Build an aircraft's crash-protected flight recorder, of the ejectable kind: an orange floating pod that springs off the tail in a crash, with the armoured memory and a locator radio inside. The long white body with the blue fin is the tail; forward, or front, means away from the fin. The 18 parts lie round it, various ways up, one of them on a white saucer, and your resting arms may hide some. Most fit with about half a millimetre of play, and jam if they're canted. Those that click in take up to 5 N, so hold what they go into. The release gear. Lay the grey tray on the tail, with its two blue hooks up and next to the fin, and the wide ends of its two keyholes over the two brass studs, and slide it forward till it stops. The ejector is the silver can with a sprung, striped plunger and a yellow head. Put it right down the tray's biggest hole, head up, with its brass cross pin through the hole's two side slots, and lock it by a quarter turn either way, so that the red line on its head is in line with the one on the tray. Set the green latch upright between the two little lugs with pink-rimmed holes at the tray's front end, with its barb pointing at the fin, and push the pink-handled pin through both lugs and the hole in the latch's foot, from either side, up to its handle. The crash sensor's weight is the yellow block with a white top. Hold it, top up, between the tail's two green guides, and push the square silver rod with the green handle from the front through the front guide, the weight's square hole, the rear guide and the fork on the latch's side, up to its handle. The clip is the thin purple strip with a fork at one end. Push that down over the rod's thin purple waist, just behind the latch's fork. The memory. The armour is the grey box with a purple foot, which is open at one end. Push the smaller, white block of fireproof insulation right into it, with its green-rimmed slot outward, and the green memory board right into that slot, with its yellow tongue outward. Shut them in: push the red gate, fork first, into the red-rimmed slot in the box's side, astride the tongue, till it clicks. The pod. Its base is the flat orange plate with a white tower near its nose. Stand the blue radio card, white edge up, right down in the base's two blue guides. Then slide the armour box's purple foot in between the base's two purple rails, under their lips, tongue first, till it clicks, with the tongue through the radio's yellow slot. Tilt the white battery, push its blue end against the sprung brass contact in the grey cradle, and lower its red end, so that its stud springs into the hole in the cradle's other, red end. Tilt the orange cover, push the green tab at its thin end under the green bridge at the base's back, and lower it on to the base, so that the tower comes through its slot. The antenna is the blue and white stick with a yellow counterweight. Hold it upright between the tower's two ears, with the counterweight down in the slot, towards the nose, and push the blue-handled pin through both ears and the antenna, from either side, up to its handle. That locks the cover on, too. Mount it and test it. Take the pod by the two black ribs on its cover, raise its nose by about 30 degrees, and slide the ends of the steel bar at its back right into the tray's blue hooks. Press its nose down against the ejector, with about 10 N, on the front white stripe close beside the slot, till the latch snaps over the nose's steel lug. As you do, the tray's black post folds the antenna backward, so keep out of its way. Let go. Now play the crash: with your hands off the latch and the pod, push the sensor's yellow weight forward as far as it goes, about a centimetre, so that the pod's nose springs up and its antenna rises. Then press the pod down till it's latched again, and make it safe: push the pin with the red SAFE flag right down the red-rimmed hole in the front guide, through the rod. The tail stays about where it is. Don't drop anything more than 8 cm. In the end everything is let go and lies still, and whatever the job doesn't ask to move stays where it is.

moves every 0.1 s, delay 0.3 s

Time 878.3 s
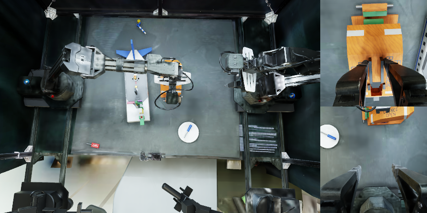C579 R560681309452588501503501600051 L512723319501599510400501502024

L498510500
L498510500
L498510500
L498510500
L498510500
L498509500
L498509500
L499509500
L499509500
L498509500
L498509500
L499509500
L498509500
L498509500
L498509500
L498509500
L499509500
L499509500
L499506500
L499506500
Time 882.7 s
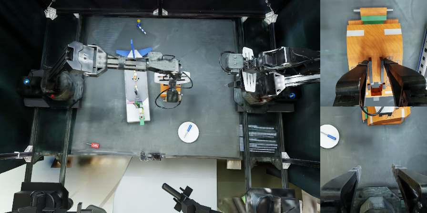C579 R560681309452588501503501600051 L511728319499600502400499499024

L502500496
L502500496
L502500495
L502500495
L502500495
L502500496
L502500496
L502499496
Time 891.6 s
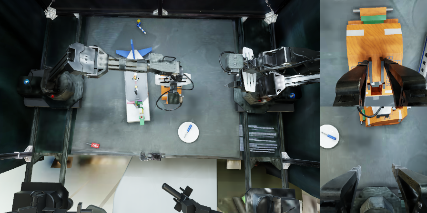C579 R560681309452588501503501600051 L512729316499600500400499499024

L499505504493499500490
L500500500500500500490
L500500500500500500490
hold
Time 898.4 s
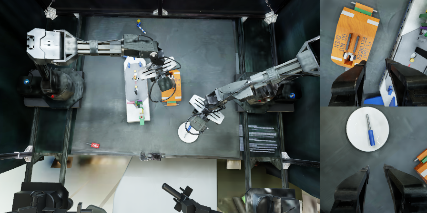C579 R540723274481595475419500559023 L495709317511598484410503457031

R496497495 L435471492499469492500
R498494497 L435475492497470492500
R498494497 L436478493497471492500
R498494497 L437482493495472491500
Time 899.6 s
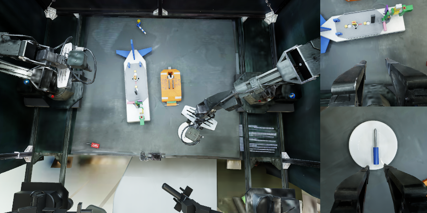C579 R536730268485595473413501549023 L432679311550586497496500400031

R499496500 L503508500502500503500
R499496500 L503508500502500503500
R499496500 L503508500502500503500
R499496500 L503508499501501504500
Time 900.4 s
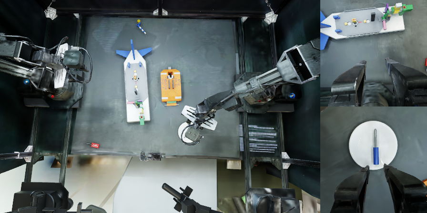C579 R536730268485595473413501549023 L430679311551586498497499400031

R499496500 L504507500502500503500
R499496500 L504507500502501503500
R499496500 L504507500502501503500
R499496500 L504507500502501503500
R499496500 L504507500502501503500
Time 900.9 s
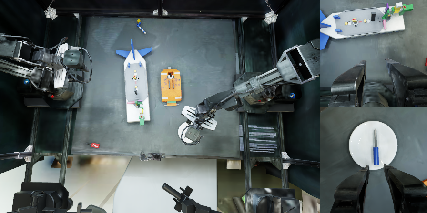C579 R536730268485595473413501549023 L430679311551586498498499400031

R500497500 L504507500502501503500
L504507500502501503500
L504507500502501503500
L504507500502501503500
L504507500502501503500
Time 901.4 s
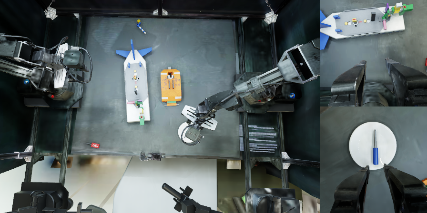C579 R536729268484595472413500549023 L430679311551586498498499400031

L504507500502501503500
L503506500501501503500
L502505500
L501502500
hold
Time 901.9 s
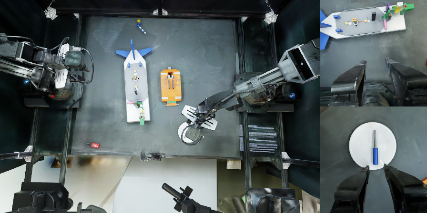C579 R536729268484595472413500549023 L431680311550587499497500400031

hold
R500503500501500500506
R499506499501500500506
R499514497
R499520497
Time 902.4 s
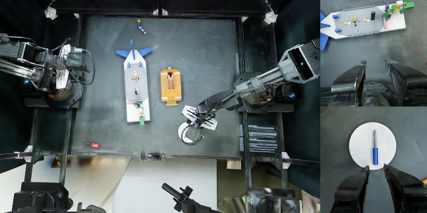C579 R535729268484595472413500549024 L431681311549587498496500400031

R501522498501501497500
R502520499501501497500
R503519499502500497500
R503517498
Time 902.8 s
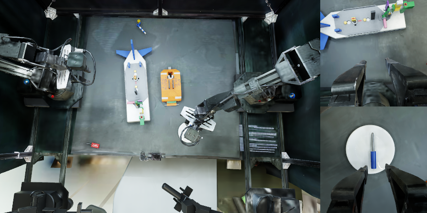C579 R534731267482595473413498549028 L431681311549587498496500400031

R503515499
R502514499
R503512500
R503511500
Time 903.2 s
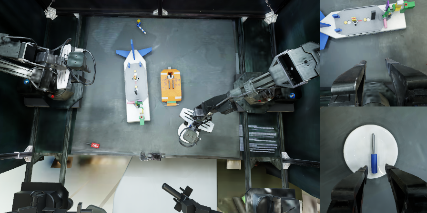C579 R534736266484595474413499549028 L431681311549587498497500400031

R504511500
R504509500
R505508500
R505507501
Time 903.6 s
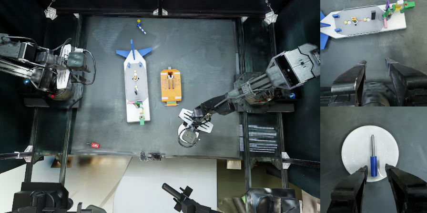C579 R533738266483595474413498549028 L431681311549587498497500400031

R505507501
R505507501
R505507501
R505507501
R505507501
R505507501
R504506501
R502503500
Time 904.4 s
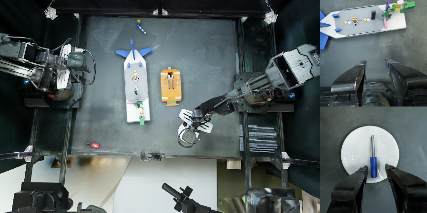C579 R533738266483595474413499549028 L431681311549587498497500400031

R502502500
R502501500
R502501501
R502501501
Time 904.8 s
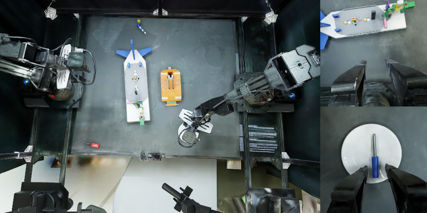C579 R534739266485595474413499549028 L431681311549587498497500400031

R501501500
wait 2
R501501501500501499472
R501501501500501499472
R501501501500500499486
R500501501500500499491
R500500501500501500491
R500500501500500500491
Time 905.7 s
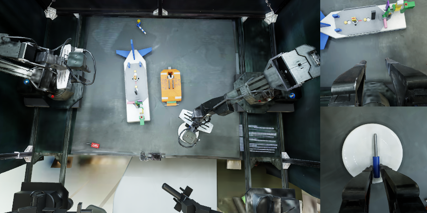C579 R534740266485595474413500549010 L431681311549587498497500400031

R499500501
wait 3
R500498501 L503499508502498501500
R500495501 L505498515504497502500
R501483502500502500491 L513498537510496507500
R500471504 L519498554515496510500
R504457514499509502491 L523504567517498514500
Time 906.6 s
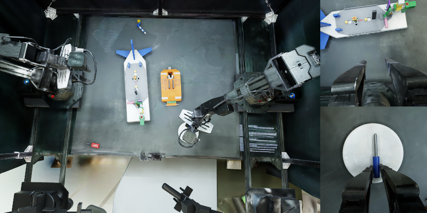C579 R534740266485595474413500549010 L431681311548588499497501400031

R508448524498515504491 L525509569517503517500
R515446534497521505491 L527516569515508520495
R521448541497524504491 L530520567513511520495
R525449543497526504491 L531525564510514521500
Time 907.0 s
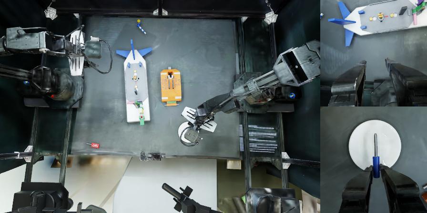C579 R537731268485596475416501554010 L438683331535592517497519402031

R526450544498527504491 L531527562508517520500
R526450543498529504491 L531531560506518520500
R525452543498530505491 L531533559505517519500
R524452544497531505491 L531535557503517518500
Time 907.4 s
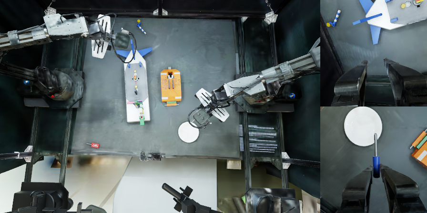C579 R544712281473594478435499576010 L449693354512595528474530408026

R524454545497532505491 L530536556502517518500
R521456542498532506491 L529537554501516517500
R517457538498530506491 L528537554501515516500
R510470527499521505491 L525535549500513514500
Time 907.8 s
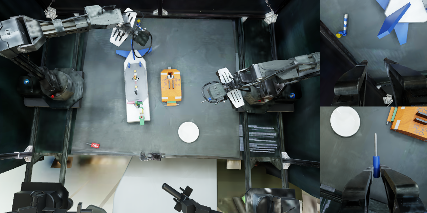C579 R554695296461591487468500595010 L460708374493595531446523419026

R504480518499514503491 L522533545500511512500
R499488509500507502491 L515519531501507507500
R498493504500503501491 L510505519501504503500
R496494503 L507492508
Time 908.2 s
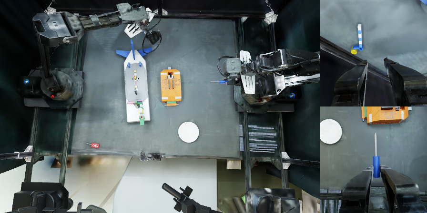C579 R561684307454589498499501600010 L470726392478592533427507432026

R496495502 L505487504
R496495503 L504485502502500498500
R496495502 L503485502502500498500
R496495502 L503484502502500497500
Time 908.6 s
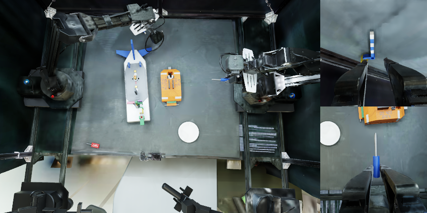C579 R562682308453588500501501600010 L472733398474591533424501435026

R496495502 L503484502502500497500
R496495502 L503484501502500497500
R496495502 L503484501502500497500
R495496502 L503484501502500498500
R495496502 L503484501502500498500
R496496502 L503484501502500497500
R496497502 L503484501502500497500
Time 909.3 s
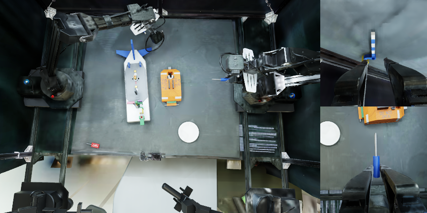C579 R562682308453588500502501600010 L473734398474591533424502436026

R496497501 L503484501502500497500
R497497502 L503484501502500497500
R497497502 L503484501502500497500
R497497501 L502484501
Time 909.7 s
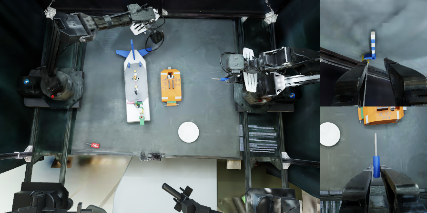C579 R561682308453588500502501600010 L473734398474591534423502436026

R497497501 L502484501
R497497501 L502484501
R497497501 L502484500
R497497501 L502484500
R497499501 L502484500
R497499501 L502484500
R498499501 L502484500
R498499501 L502485500
R498499501 L501488500
R498499501 L501493500
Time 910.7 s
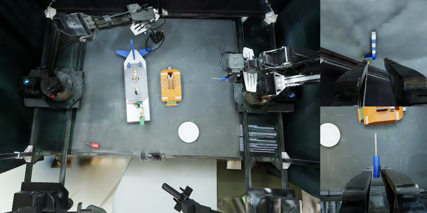C579 R561681309453588500502501600010 L473733399474591534423502436026

R498499501 L501497499
R498499501 L500497500
R498499501 L501498499
hold
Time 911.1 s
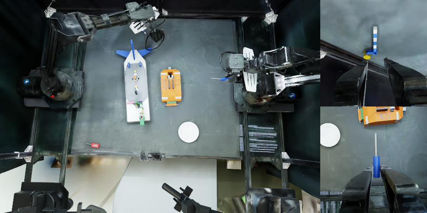C579 R561681309453588500502501600010 L473730399476591535424504436026

L500497500
hold
L500501500
L499505502499500500500
L497511504498500500500
L495518506
L494521507497500501500
